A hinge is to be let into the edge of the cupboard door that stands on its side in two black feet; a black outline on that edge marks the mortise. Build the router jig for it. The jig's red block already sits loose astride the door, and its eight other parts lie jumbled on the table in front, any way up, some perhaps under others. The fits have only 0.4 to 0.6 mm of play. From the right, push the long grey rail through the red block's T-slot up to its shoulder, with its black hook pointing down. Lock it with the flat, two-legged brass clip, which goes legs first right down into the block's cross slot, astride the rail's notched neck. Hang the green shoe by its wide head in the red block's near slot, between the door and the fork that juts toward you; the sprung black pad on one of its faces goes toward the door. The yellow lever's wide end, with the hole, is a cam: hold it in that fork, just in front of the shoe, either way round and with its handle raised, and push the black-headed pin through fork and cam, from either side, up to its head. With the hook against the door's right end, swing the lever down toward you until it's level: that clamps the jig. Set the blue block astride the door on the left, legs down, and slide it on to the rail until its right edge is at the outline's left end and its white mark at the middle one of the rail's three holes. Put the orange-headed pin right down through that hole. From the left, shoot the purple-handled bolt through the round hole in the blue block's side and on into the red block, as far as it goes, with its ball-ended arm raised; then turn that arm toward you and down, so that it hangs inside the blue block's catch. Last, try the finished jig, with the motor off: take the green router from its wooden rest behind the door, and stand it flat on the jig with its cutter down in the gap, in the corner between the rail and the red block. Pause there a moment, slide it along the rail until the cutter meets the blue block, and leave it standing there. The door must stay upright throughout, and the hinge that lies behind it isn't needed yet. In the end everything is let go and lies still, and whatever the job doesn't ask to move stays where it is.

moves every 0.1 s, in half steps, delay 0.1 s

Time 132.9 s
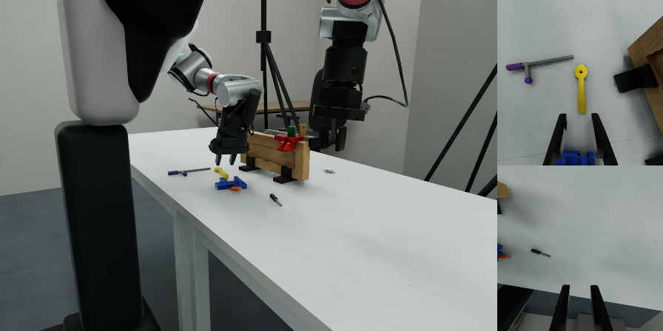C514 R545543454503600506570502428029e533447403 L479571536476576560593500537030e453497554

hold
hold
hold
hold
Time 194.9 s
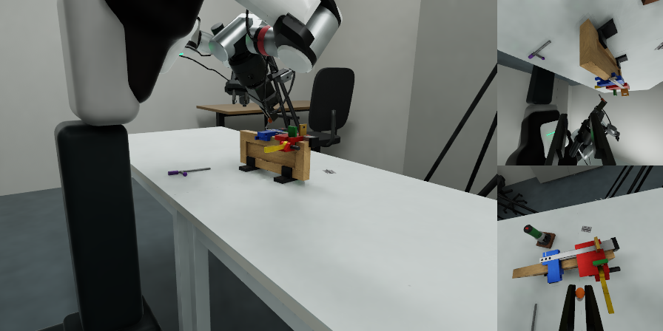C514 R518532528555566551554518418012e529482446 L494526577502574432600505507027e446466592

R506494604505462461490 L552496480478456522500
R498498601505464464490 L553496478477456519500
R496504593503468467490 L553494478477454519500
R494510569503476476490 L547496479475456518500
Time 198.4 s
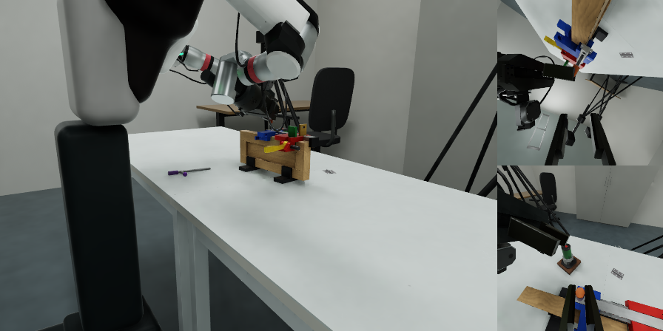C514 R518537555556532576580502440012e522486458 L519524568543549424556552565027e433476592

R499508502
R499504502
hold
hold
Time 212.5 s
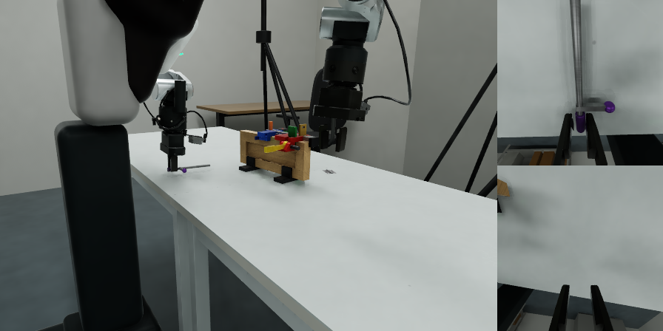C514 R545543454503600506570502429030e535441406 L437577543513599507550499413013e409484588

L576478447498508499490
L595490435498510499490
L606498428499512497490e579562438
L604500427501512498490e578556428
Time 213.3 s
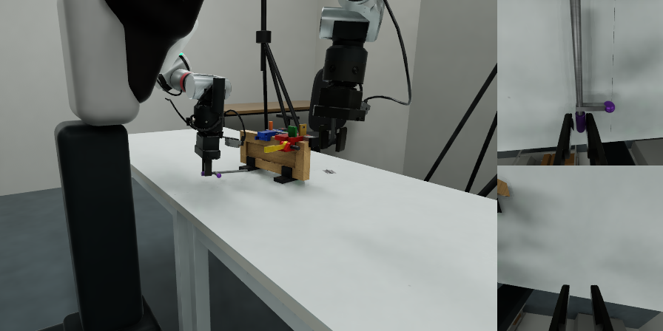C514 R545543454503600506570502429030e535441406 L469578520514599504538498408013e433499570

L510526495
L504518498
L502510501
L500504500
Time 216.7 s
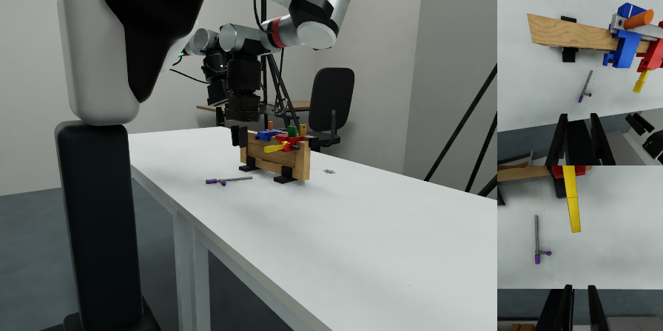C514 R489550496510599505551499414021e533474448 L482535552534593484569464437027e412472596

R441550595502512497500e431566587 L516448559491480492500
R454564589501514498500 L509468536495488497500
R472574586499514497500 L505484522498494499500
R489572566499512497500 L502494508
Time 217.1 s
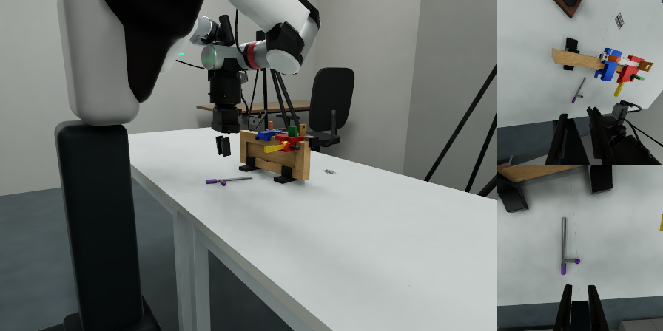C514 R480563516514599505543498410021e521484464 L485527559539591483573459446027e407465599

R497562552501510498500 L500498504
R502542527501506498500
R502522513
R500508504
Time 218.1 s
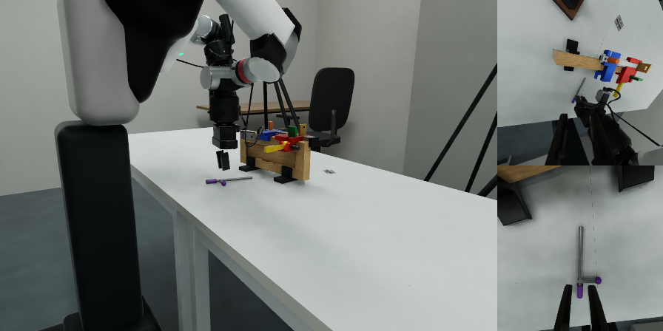C514 R480572523515599505538499408021e513488470 L485527560539591484573459446027e407464599

R503534499
R504546500
R502542497
R501532498
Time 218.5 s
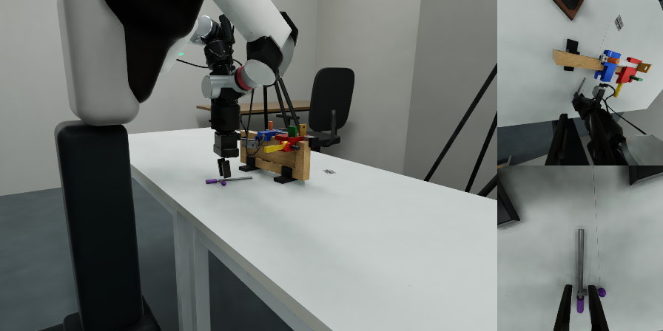C514 R481580523515599505538499407021e511490470 L485527560539591484573459446027e407464599

R500518500
R500508500
hold
hold
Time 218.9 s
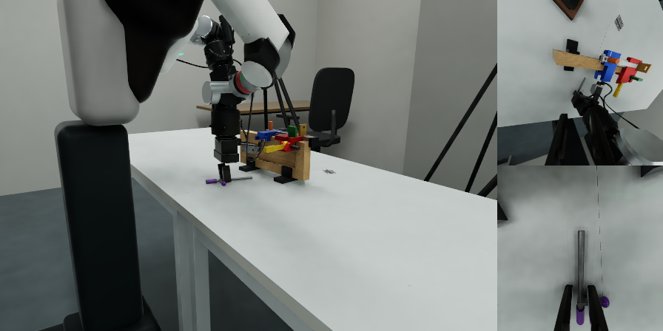C514 R481582523515599505538499407020e509491470 L485527560539591484573459446027e407464599

R501504498498502499480
R501504498498502499480
R503504495498500499492
R503502495498500499494
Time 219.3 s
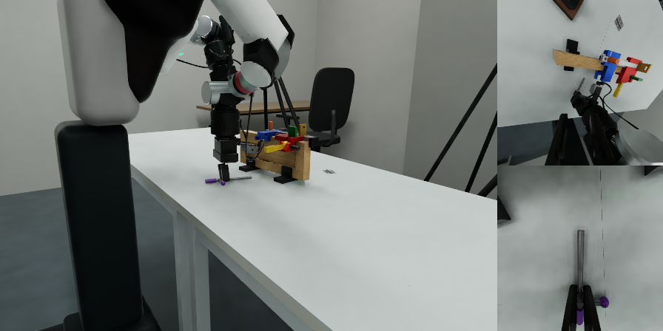C514 R480582524515599505538499407007e509491471 L485527560539591484573459446027e407464599

R503502495498500499494
R503502495498500499494
R503502495
R503502495
R503502495
R503502495
R503502495
R503502495
R503502495
R503502495
R503502495
R503502495
R503502495
R503502495
R503502495
R503496495
R503492495
R503472499
R501454503
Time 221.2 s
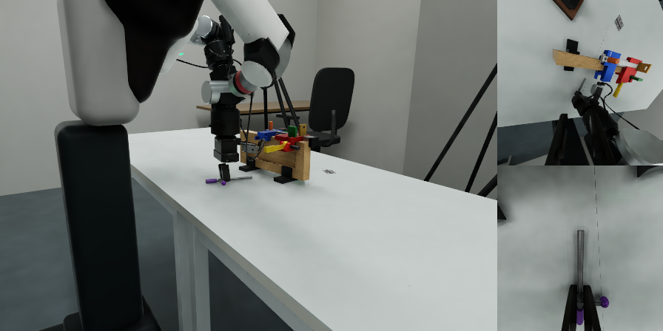C514 R481580522516599503538497407007e510490470 L485527560539591484573459446027e407464599

R501458505
R500470504
R501484503
R501494503
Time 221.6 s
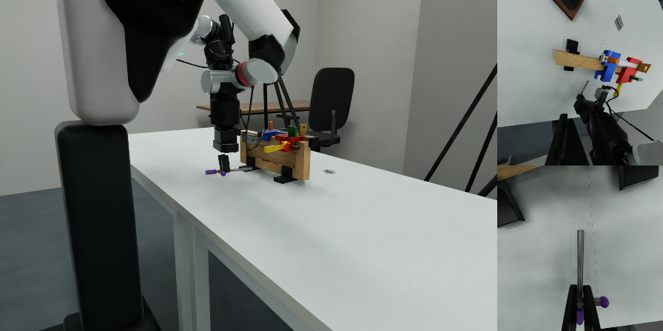C514 R481574523516599504538498407007e513488470 L485527560539591484573459446027e407464599

hold
R501496503
R501496503
hold
hold
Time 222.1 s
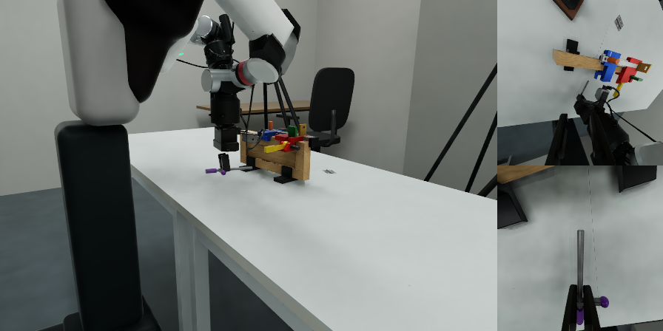C514 R481574523516599504538498407007e513488470 L485527560539591484573459446027e408465599

hold
R502496497500504500494 L502502497
R503494495501506503494 L505502491
R512484484501518505494 L517510471
R517472471500530507494 L526516453
R526464460501540510494 L541520427
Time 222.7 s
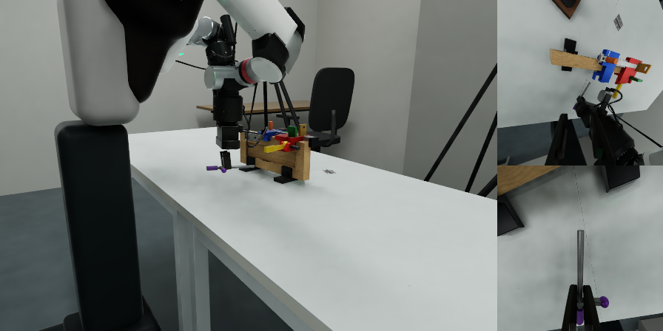C514 R483570520513599502525499403007e517488464 L488529555539591484574459447027e413470597

R528458456503548514494 L551524411
R533460457502552515494 L556526403
R532462458501552514494 L555526405
R530466462502552513494 L546522420e565556446
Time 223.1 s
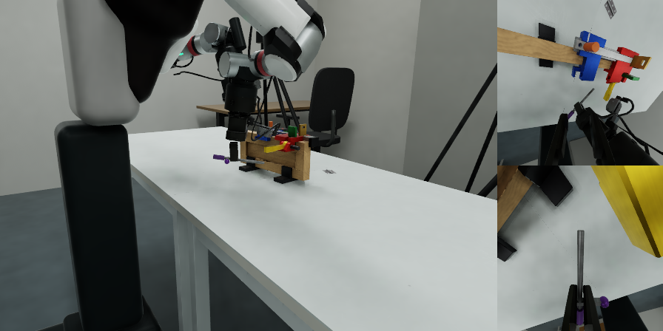C514 R490561511504600501487501401007e524487450 L498535537539591484574459447027e426481590

R527468467503552514494 L535518437e550544451
R525474473502552515494e499506425 L521512461
R526476476502552515494e491508429 L510506480
R522480478502554515494 L503502495
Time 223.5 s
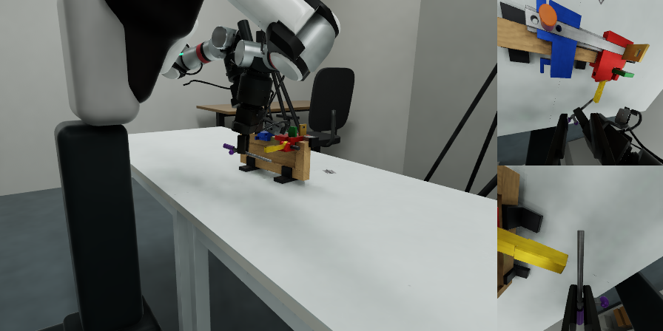C514 R496555505494600503450500413007e525487435 L503537528539590483573458446027e434487583

R521484485502554513494
R518486490502552513494
R517488494503552514494
R514490499503552514494
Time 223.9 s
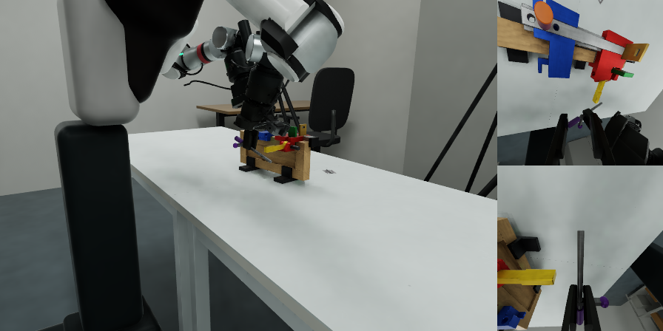C514 R500552503487599509420495440007e523487424 L503537528539590483573458446027e435488583

R510492503503552514494
R508494510503552514494e467524473
R506496513502552515494e461528479
R499496521502552515494
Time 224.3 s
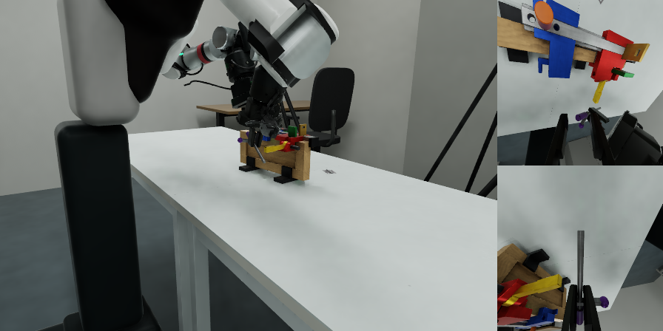C514 R502550505481597517404486475007e518491419 L503537528539591483573458446027e435488583

R497498524503552514494
R493498531503552514494
R491500534503550514494
R489498531503542511494
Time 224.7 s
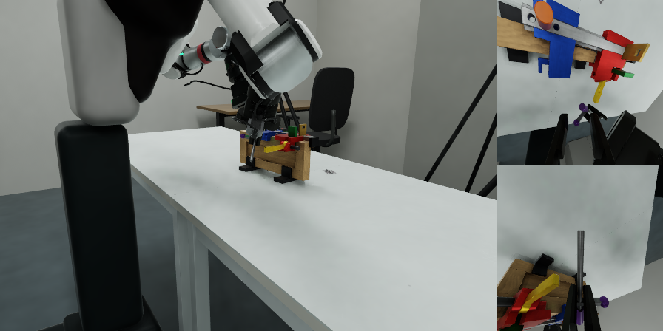C514 R502550511481595526404477514007e511496419 L503537528539591483573459446027e435488583

R489500526503534511494
R491500518503520507494
R494500510501510503494e476516509
R497500505e483510506
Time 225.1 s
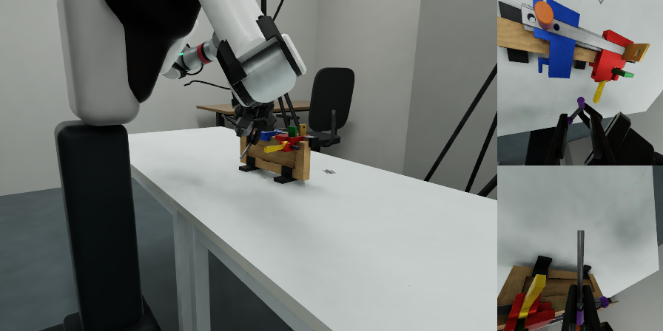C514 R501550515481593530409472530007e505500421 L503537528539591483573459446027e435488583

R498500503
hold
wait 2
L503506499
L505510499
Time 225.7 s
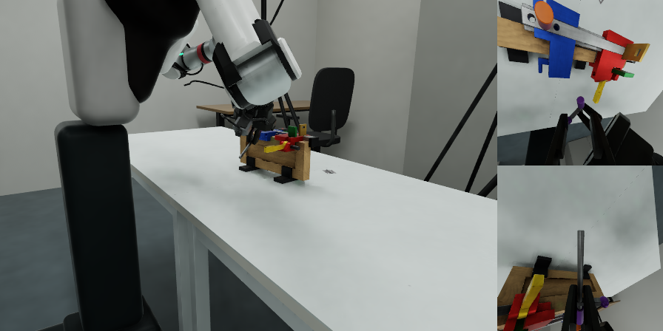C514 R501550515481593530409472530007e504501421 L504537528539591484574459446027e435488582

L510522495
L516532493500498500500
L513530494
L510526495
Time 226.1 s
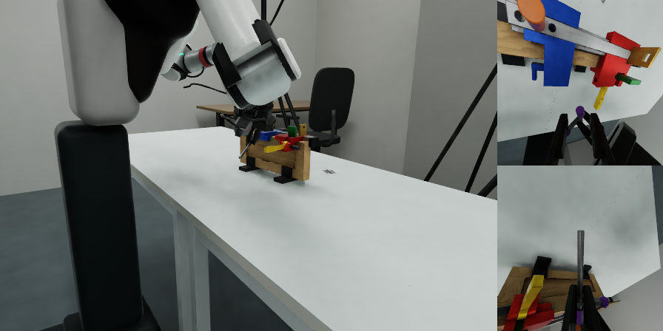C514 R501550515481593530409472530007e504501421 L506543527539591484574459447027e436489581

L507516497
L502508497
L501504498
hold
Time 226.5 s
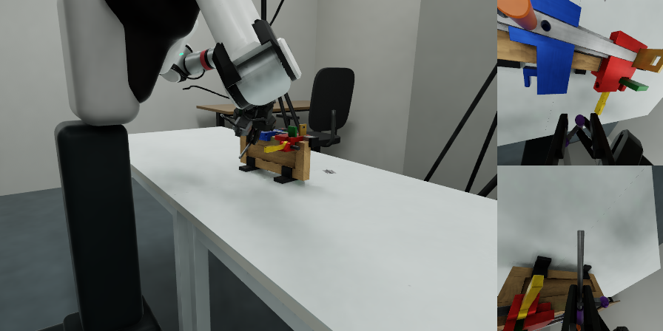C514 R501550515481593530409472530007e504501421 L507545527539591484574459447027e437490580

L501500498500502500480
L501500498501502498480
L501500498500500500490
L499500497500500500494
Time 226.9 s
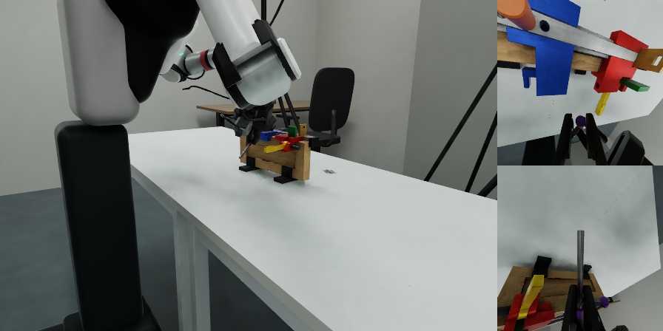C514 R501550515481593530409472530007e504501421 L507545527539591485574459446014e437490579

L498500499500500500494
L500498500500500500494
L500498500
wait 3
R500500500500500500514
R500500500500500500511
R500500500500500500507
hold
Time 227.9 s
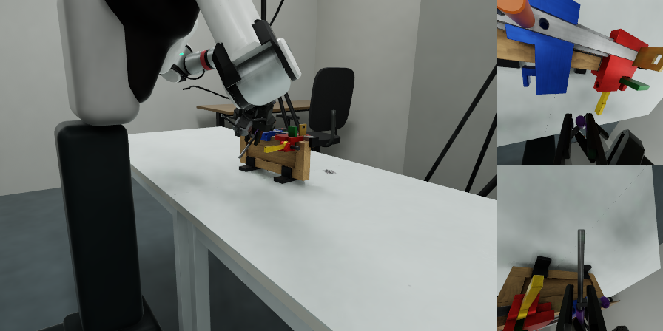C514 R501550515481593531409472530017e504501421 L507545527539591484574459446014e437490579

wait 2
R501498498
R501494498
R506482494
R512470488
R533462485 L498500503498498499490
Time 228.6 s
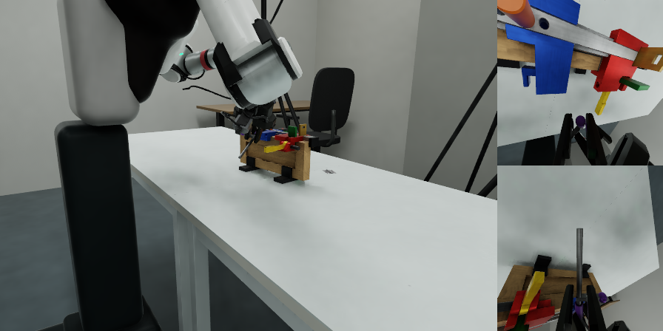C514 R501546514481593531409471530017e506500421 L507545527539591484574459446014e436490580

R550460483 L495500509498494499490
R581472486499500497483 L484502530494482499490
R600484488499500497483 L476502548489472498490
R618498489499502497495 L460504574486462501490
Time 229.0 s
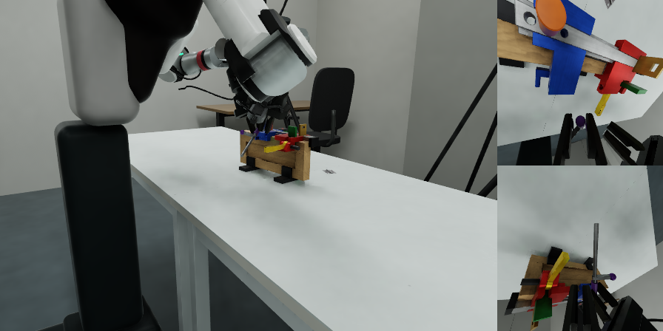C514 R516541511481593530409471529000e512496420 L505545532542590486579456457014e428489582

R622504491e529482510 L453502586482456499490
R620514490e525486517 L446506598484452500490
R614520493 L443508599483452501490e384480503
R594530498 L443510599481452500490e390480492
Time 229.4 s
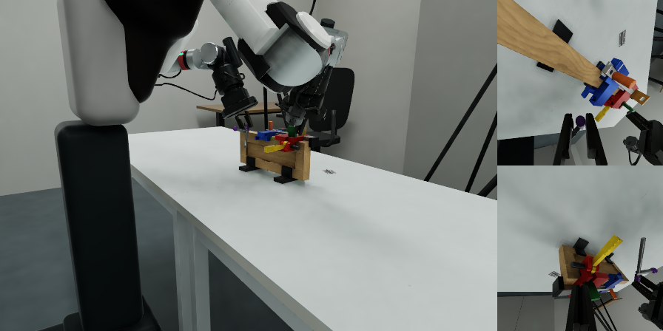C514 R539544510481593530408472529000e518492422 L496545551547587489587452492014e407486586

R577536500 L445510595482450499490
R542536504 L446516591481448500490
R521530508 L451518582481448500490
R505518508 L461518565484452500490
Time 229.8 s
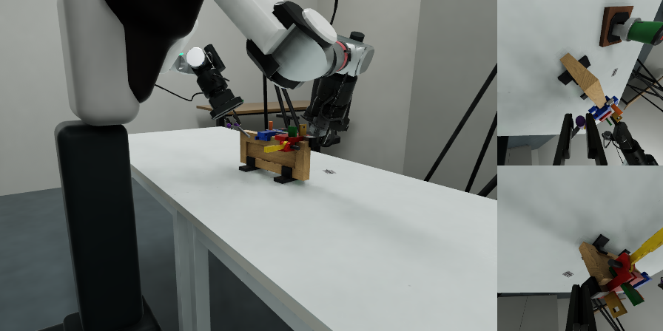C514 R550551510481593531409472530000e521490426 L486547570552585495582452531014e390482584

R500508504 L471518548484456500490
R499504502 L486514524487468499490
L496512507491480499490e487522471
L504504498496490500490e496520479
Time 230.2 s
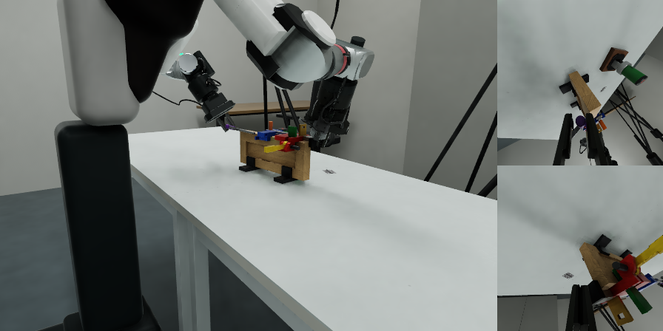C514 R550552511481593531409472530000e520491428 L483550576553585500572455553013e383482579

L503502495
hold
hold
hold
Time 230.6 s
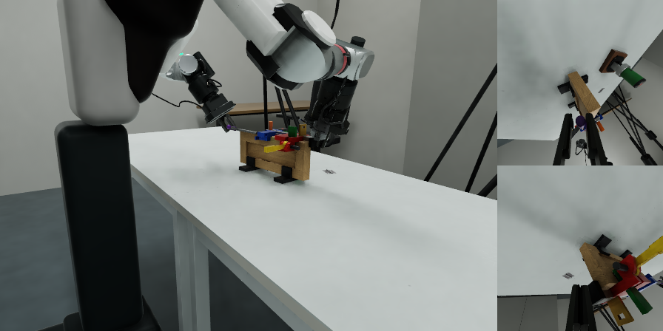C514 R550552511481593530409472530000e520491428 L483550576553585501571456555013e383484577

hold
R499500502 L502500497
R498500503 L503500495498502499490
R494500506 L508500491
R493500508 L509502489498502499490
R493498508 L507502492
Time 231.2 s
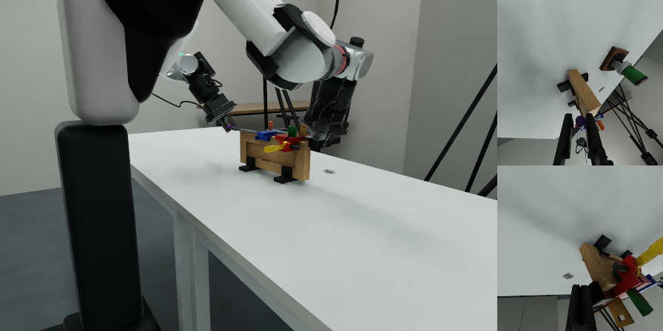C514 R550552511481594530409472530000e520491428 L485550574553584499571455554013e384485577

R496498507 L505502496
R498498503
hold
hold
